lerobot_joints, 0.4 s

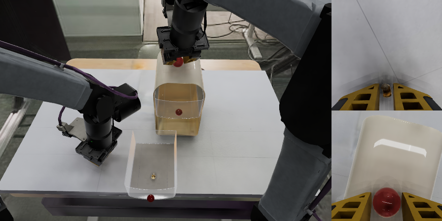R joints 31 99 99 -67 8 17, 353 -86 230, 41 8 -91, 21 -98 1, 27. L joints -43 99 53 -47 -10 -108, 210 115 16, 8 18 -98, 91 -42 -1, 10. Camera -127 -63 559, 68 1 -73, 2 -100 0
{"right_j1.pos": 30.9, "right_j2.pos": 98.7, "right_j3.pos": 99.0, "right_j4.pos": -67.1, "right_j5.pos": 7.9, "right_j6.pos": 16.7, "right_grip.pos": 29, "left_j1.pos": -42.9, "left_j2.pos": 99.3, "left_j3.pos": 52.8, "left_j4.pos": -47.4, "left_j5.pos": -10.4, "left_j6.pos": -108.2, "left_grip.pos": 11}

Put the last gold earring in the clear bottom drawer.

{"right_j1.pos": 31.2, "right_j2.pos": 98.8, "right_j3.pos": 98.6, "right_j4.pos": -67.0, "right_j5.pos": 8.1, "right_j6.pos": 17.3, "right_grip.pos": 0, "left_j1.pos": -52.3, "left_j2.pos": 97.8, "left_j3.pos": 72.4, "left_j4.pos": -67.2, "left_j5.pos": -9.4, "left_j6.pos": -100.4, "left_grip.pos": 0}
